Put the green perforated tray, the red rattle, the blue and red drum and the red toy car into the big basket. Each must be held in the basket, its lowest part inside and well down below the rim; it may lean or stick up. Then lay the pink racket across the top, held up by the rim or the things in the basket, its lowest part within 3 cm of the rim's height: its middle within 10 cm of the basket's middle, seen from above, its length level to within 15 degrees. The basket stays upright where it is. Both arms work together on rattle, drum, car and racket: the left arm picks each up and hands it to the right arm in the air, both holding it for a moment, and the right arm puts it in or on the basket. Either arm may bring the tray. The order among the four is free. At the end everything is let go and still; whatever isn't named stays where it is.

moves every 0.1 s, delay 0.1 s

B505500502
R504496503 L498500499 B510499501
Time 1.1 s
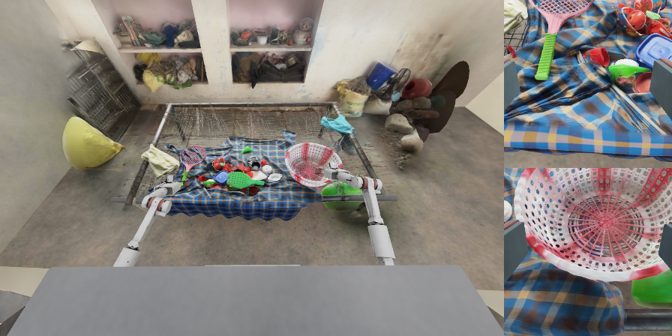C552 R603695399500568573600500500078e607652253 L402701385498566575600499503078e399654237 E500552

R504496503 L498500499 B514498500
R502497501 B518498500
R501499501 B519497500
R501499501 B520497500
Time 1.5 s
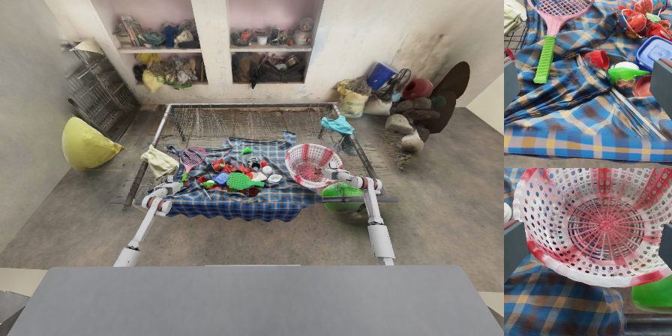C552 R601695403500568573600499501078e606652257 L401701388498566575600499503078e398654240 E500552

B520497500
B520497500
B520497500
B519497500
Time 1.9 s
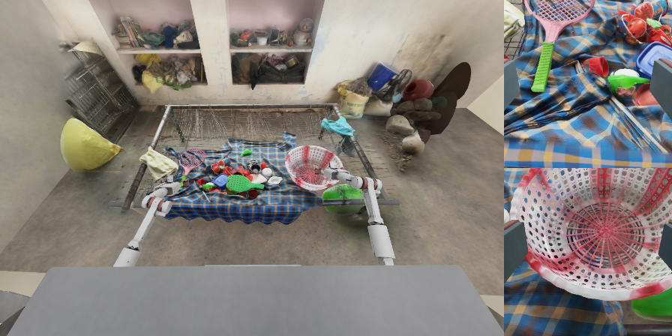C553 R601694399500568573600500501078e606651253 L400701384498566575600499503078e398654236 E500552

B519497500
B519497500
B519497500
B520497500
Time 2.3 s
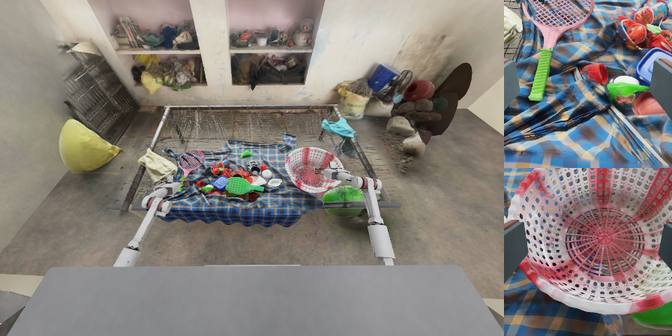C552 R597696398500568573600500500078e601653251 L397702384499566575600499503078e393655236 E500552

B520497500
B520497500
B520497500
B519497500
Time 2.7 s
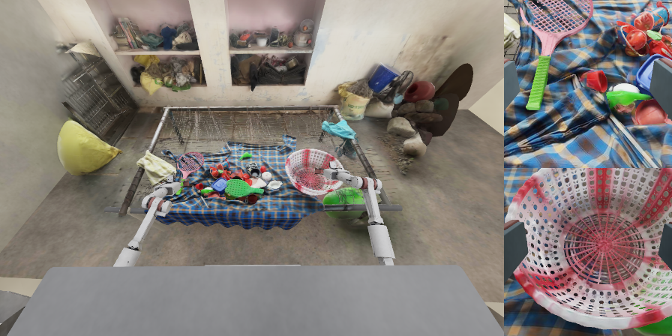C552 R601692397500568573600500500078e605649250 L400699382498566575600499503078e397651234 E500552

B519497500
B519497500
B519498500
B520498500
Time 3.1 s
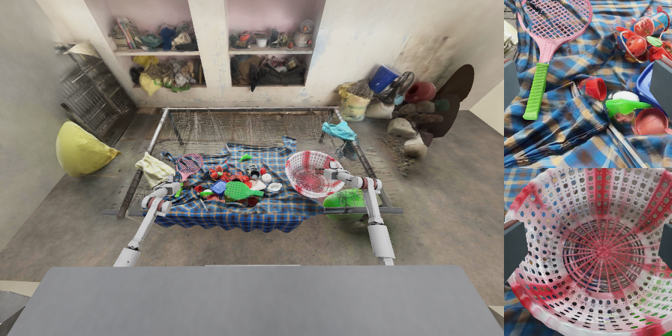C552 R601694402500568573600500500078e605651256 L400701388498566575600499503078e397653240 E500552

B520497500
B520497500
B520497500
B519497500
